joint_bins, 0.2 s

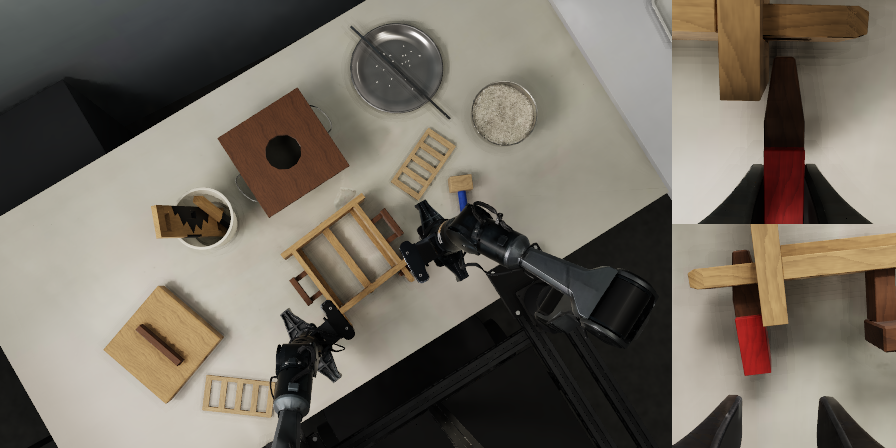R joints 27 87 -46 13 50 -71, 218 -154 85, 3 15 -99, 100 -4 3, 33. L joints -30 88 -36 -12 39 54, 174 134 38, 1 -13 -99, -99 -13 1, 16. Camera 247 52 1331, 8 -5 -100, -52 -86 0

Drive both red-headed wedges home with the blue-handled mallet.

123 125 132 128 124 152 86 126 130 126 128 127 126 0
